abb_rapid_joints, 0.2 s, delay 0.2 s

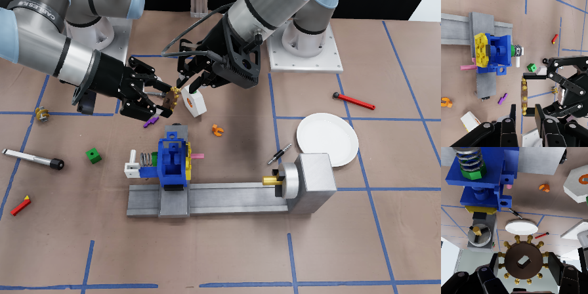R joints 85 -91 119 -110 -36 75, 450 -60 248, -1 82 -58, -100 -7 -7, 68. L joints -103 -91 -104 -66 56 -17, 448 -16 302, 1 -58 -82, 2 -82 58, 26. Camera 869 17 792, -49 6 -87, 2 100 5
T_ROB_R: MoveAbsJ [85.4,-91.0,118.6,-110.0,-35.7,74.6], vmax, fine, tool0;
T_ROB_R: g_MoveTo 68.2;
T_ROB_L: MoveAbsJ [-102.6,-90.8,-104.0,-65.7,56.2,-16.9], vmax, fine, tool0;
T_ROB_L: g_MoveTo 26.3;

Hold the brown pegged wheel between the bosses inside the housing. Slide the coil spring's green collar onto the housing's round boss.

T_ROB_R: MoveAbsJ [85.5,-91.1,118.5,-110.0,-35.7,74.7], vmax, fine, tool0;
T_ROB_R: g_MoveTo 28.3;
T_ROB_L: MoveAbsJ [-103.1,-91.4,-104.2,-64.5,56.2,-17.4], vmax, fine, tool0;
T_ROB_L: g_MoveTo 25.9;
